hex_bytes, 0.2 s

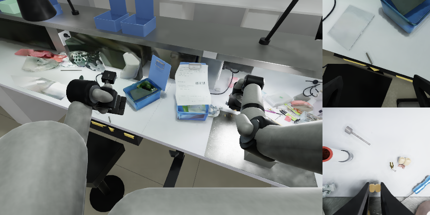R 376 581 556, 16 91 37, 92 0 -39, 15. L -203 445 444, -11 79 61, 98 18 -6, 89. Base. Camera 605, 0 72 70, 100 0 0

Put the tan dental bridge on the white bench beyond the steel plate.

81376083F84480B7D8E57800800800800800800037800800800
